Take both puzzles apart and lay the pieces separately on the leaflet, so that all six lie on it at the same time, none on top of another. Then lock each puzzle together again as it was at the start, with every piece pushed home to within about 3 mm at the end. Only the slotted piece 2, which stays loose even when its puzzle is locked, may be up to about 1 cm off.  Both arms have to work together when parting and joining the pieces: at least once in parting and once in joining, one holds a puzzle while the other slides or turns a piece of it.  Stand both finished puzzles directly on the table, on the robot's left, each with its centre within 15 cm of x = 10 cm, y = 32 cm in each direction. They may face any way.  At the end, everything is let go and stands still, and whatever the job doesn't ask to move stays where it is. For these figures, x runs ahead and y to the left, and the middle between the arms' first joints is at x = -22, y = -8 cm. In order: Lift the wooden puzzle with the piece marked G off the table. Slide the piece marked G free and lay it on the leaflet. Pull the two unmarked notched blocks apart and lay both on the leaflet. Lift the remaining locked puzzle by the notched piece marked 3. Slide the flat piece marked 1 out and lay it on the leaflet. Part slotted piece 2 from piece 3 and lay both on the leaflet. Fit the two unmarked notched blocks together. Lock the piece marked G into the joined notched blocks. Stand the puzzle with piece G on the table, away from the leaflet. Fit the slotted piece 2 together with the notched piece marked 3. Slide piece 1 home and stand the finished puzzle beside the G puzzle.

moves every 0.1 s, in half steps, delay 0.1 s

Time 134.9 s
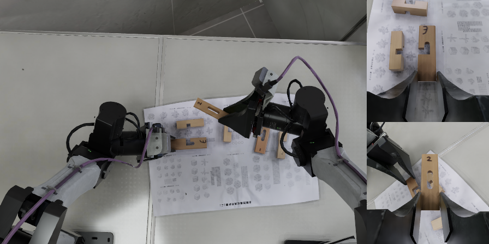C580 R517729294406524526534540585027 L491747279592539507507502400027

R489530415542458483490 L508496503506504497490
R488530411543458485490 L508496503506504497490
R486530411543456487490 L508496503506504497490
R486528411541456489490 L506496503506504497490
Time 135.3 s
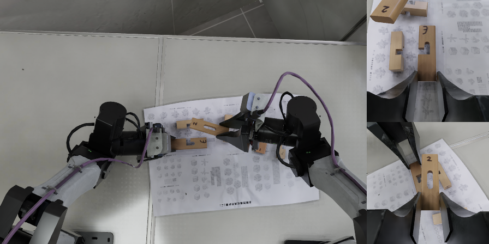C580 R515734284405527514520518596027 L491747279592539507506502400027

R484526411541456491490 L504496504
R486528409540458494490 L502496502
R486528409540460496490 L502496502
R492518428528470497490 L502496502
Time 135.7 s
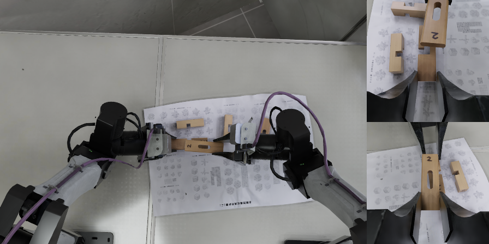C580 R512738274405530502502498600027 L491747279592538506505503400027

R496518442520474498490
R497516454516478498490
R497522452510480499490
R499528452502482496490
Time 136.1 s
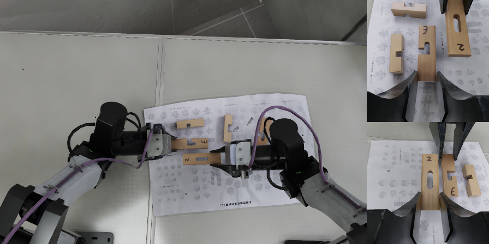C580 R511741269405531498494488599027 L492747279592538506505504400027

R502530460496486496490
R504532463491488495490
R504534463489490495490
R504530463489490495490
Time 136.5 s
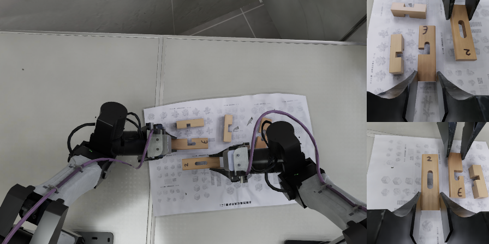C580 R511743268406532496491488599027 L492747279592538506505504400027

R504530463489490495490
R504530465487490495490
R504528465487490495490
R502522468490492497490
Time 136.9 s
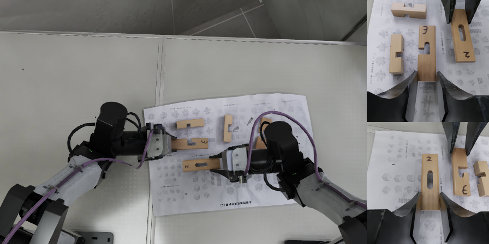C580 R512746267406534494491491599027 L492747279592538506505504400027

R502516468492492499490
R503512470492492499490
R502514468492492499490
R502514468492492497490
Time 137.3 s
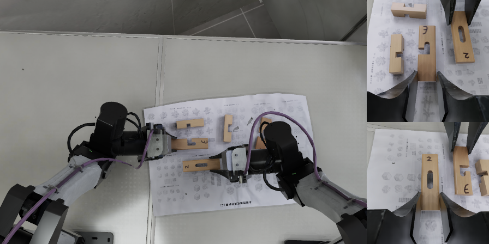C580 R512746267406534494491490599027 L492747279592538506505504400027

R502514468492492497490
R502514468492492497490
R502514468492492497490
R505514469492492497490
R505514469492492497490
R505514469492492497490
R505514469492492497490
R505514469492492497490
R502518466487492495490 L500506500498500500490
R498520466485494496490 L498514498496500502490
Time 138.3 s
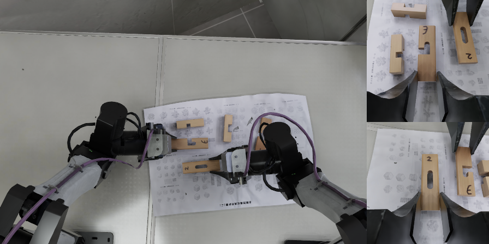C580 R512747265406534492488491599027 L492747279592538506505504400027

R497520472485496494490 L497520494492500503490
R495520476485500494490 L497526492491500505490
R496518480485502494490 L497528492491500505490
R498516484485502494490 L497526492491500505490
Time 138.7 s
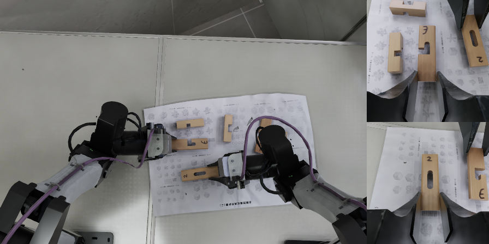C580 R510749261407535487485496599027 L492749278592539505505502400027

R499514492489504493490 L495522492492500505490
R500510496491504495490 L495518494494498503490
R500508498493504495490 L495516494494498503490
R502508500493506495490 L495516494494498503490
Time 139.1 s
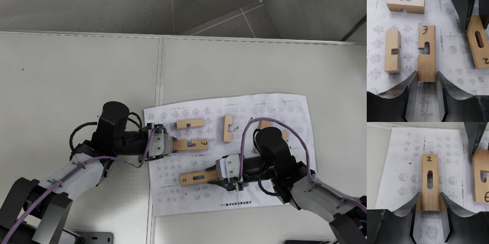C580 R510750260408536486484498599027 L492750278592539505504501400027

R502508502493506495514 L495516492494498503514
R502508502493506495513 L495514492494498503514
R502508502495506494512 L495516492494498503513
R502508502495506494500 L495516492492498505500
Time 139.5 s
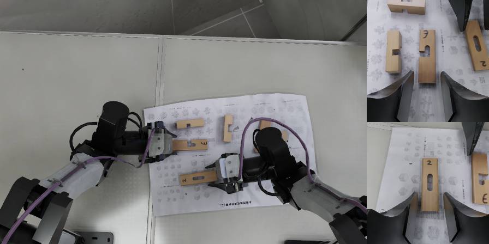C580 R510750259408536486484499599039 L492750279592539505504502400040

R502508502496506496500 L495516491492498505500
R504508504496506496500 L495516491492498505500
R504508504496506496500 L493516491492498505500
R501500506498506498500 L493510495494498503500
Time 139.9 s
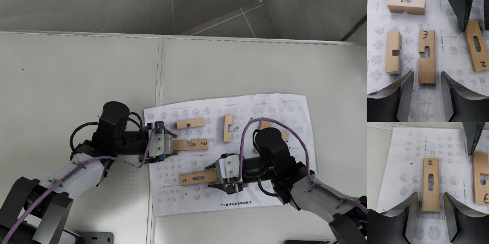C580 R510750259408536486484499599039 L492750278592539505504502400040

R501492508500506500500 L496502496496498502500
R497472512508506503500 L496480500504498500500
R494452517515506508500 L499460506512498497500
R494432523519508510500 L504438520517496494500
R497424527519512510500 L506430532519494494500
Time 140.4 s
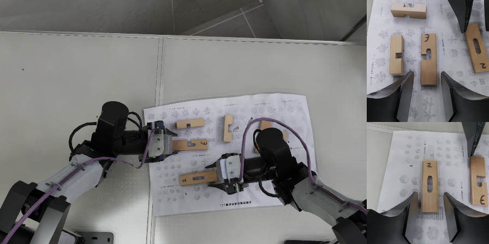C580 R509745260407533487485494599039 L493745280593536507504508400040

R507440527510522501500 L510448553512490497500
R517462528499532494500 L513466567502488502500
R527486529486542485500 L509500563491484507500
R536502530478550480500 L502538554479482514500
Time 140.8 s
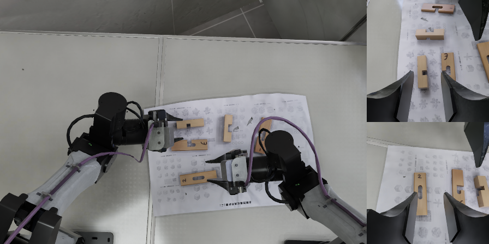C580 R510737263405532497492488599039 L497733290595530512506520402040

R542508534475556479500 L491568525470484517500
R546508535473558479500 L485572508470486517500
R550508535473562479500 L484556498475488513500
R552508536474562481500 L484542498479488512500
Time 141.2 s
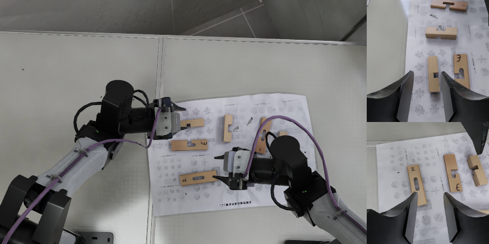C580 R514737266410541513513499599039 L497739293593534512508513401040

R554508536476564483500 L486534500483490510500
R556508534476566483500 L486532500485490510500
R560508534478568484500 L486530500485490510500
R560504534480568486500 L486530500485490510500
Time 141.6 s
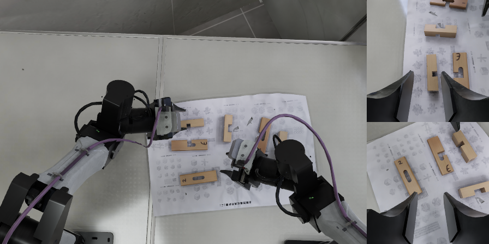C580 R521738269419550530538507592039 L497739293593535512508512401040

R560504534483568490500 L486530500485490510500
R560502532483568490500 L486530500485490510500
R562500529485568492500 L486530500485490510500
R562496529489568493500 L486530500485490510500
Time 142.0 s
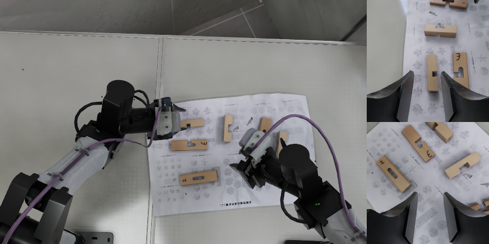C580 R528739272432557545562512578039 L497740293593535512508512401040

R564492529492568497500 L488526499487492508500
R566492529494570497500 L490518499491494505500
R568492529496570498500 L494508499494496503500
R569492527498572498500 L498504500
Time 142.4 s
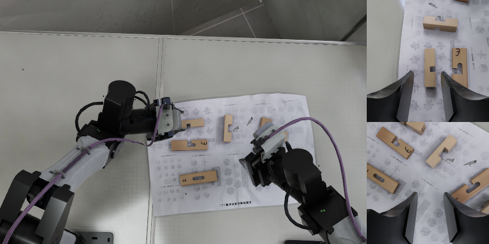C580 R535739274447561559580514558039 L496743293591539513511507401040

R569490527500572500500
R571488524502572502500
R573486524504572502500
R575484524508572503500
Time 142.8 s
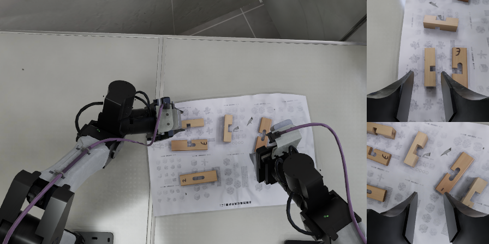C580 R543738276465563570593515533039 L496743293591539513511506401040

R575482522510572503500
R575484520512570503500
R568494517508562499500
R562504513506552495500
